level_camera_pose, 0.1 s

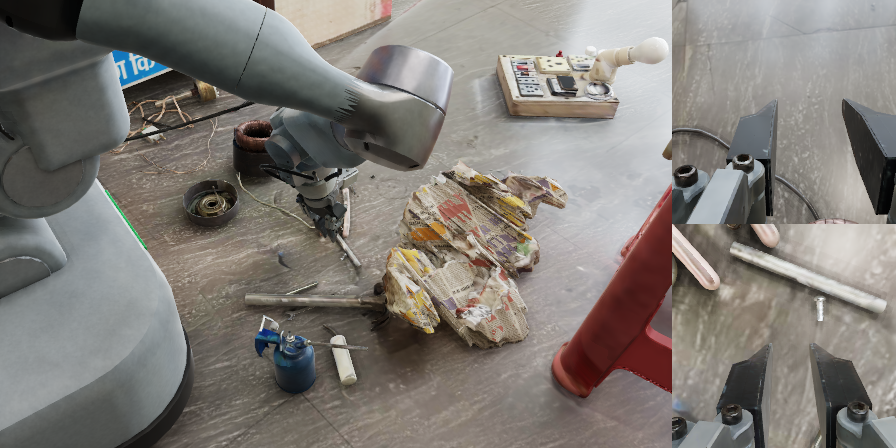R -18 943 884, 12 98 17, 78 1 -62, 19. L -112 796 1221, 65 64 41, 54 0 -84, 31. Camera 1008, 0 72 70, 100 1 0
R496736471512598517578501438019 L472699555565564541554500416031

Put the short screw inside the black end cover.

R500738469514598515573500432020 L472699555565564541554500416030
